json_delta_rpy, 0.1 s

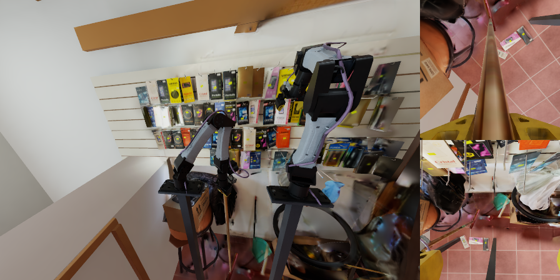R 277 -286 571, 49 2 -87, 2 -100 -1, 82. L 164 57 72, 10 -5 -99, -62 -78 -2, 22. Camera -416 12 672, 91 18 -36, 16 -98 -7

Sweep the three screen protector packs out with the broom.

{"right": {"grip": 0.88}, "left": {"position": {"x": 0.4, "y": 0.1, "z": 0.2}, "rotation": {"roll": 0.0, "pitch": 0.0, "yaw": -0.2}, "grip": 0.00}}
